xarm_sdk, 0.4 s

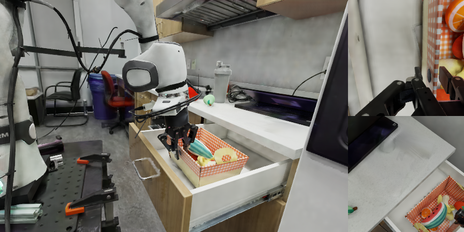R 443 -6 117, 20 2 -98, 98 5 20, 31. Camera 213 -466 396, 38 88 -28, 93 -38 6
arm.set_servo_cartesian([442.7, -5.9, 116.8, 168.5, -0.2, 93.2])
arm.set_gripper_position(294)

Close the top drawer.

arm.set_servo_cartesian([439.9, -6.3, 117.4, 168.6, -0.1, 93.1])
